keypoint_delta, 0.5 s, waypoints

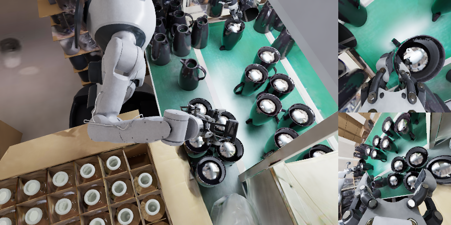R 205 757 323, 77 58 27, -15 57 -81, 121. L 438 963 1151, 47 86 -19, -30 -5 -95, 3. Camera 1147, 0 89 45, 100 0 0

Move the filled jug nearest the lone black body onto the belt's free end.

R500500500500500500500500500 L500499498501501503498501494
